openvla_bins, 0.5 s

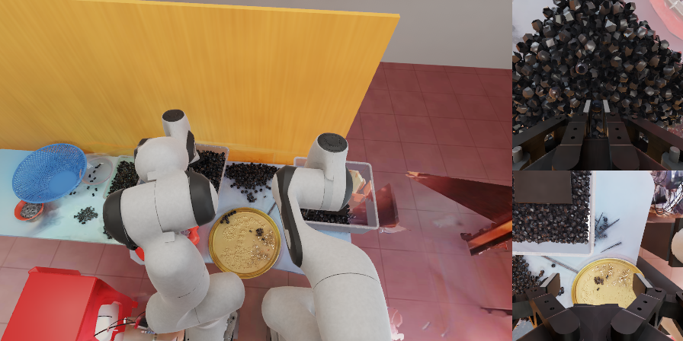R 167 102 941, -3 51 86, -7 85 -52, 85. L -281 -7 1198, -5 52 85, -85 43 -31, 12. Camera 1178, 1 -52 -86

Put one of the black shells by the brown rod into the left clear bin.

128 128 128 128 128 128 255 128 127 127 127 128 128 89
